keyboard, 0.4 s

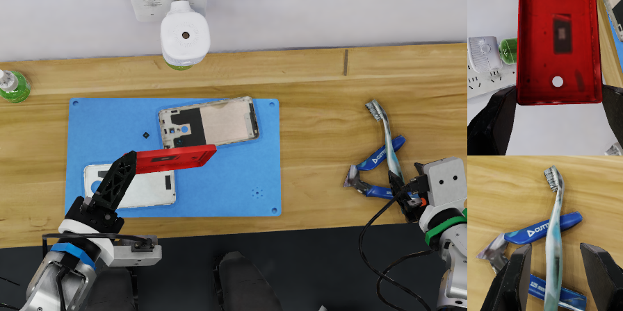R 314 813 122, -23 63 74, 96 2 29, 40. L -90 685 104, 40 29 87, -27 94 -19, 65. Camera 864, 6 98 18, 100 -6 0

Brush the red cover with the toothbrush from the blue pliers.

R> d1 f1 x1 L> a11 r19 s5 i17 j4 x41
